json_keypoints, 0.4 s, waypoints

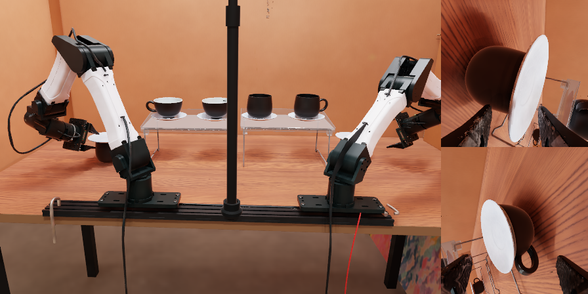R 438 -524 97, 66 52 -54, -40 -37 -84, 75. L 326 494 95, 80 -39 -46, 42 -18 89, 46. Camera -806 8 443, 95 5 -31, 5 -100 0
{"right": {"points": [359.0, -587.0, 162.2, 456.7, -506.7, 136.8, 418.8, -541.6, 57.3]}, "left": {"points": [230.4, 541.2, 150.3, 340.2, 488.4, 125.0, 312.2, 500.1, 66.0]}}

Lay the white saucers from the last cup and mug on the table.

{"right": {"points": [354.6, -586.7, 133.3, 452.1, -505.0, 111.4, 412.7, -535.2, 30.2]}, "left": {"points": [230.3, 541.3, 150.5, 340.3, 488.4, 125.4, 312.1, 500.3, 66.0]}}
